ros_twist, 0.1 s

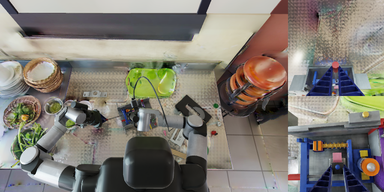R 411 43 54, 45 25 -86, 33 -94 -9, 22. L 363 246 62, 14 -38 -92, 94 34 0, 12. Camera 44 -2 1171, 41 -2 -91, 0 -100 2

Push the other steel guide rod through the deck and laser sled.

right_twist: {linear: {x: -0.013, y: -0.006, z: -0.001}, angular: {x: 0.06, y: -0.21, z: -0.06}}
right_gripper: {position: 0.019}
left_twist: {linear: {x: 0.014, y: -0.022, z: -0.005}, angular: {x: -0.07, y: 0.02, z: 0.00}}
left_gripper: {position: 0.000}
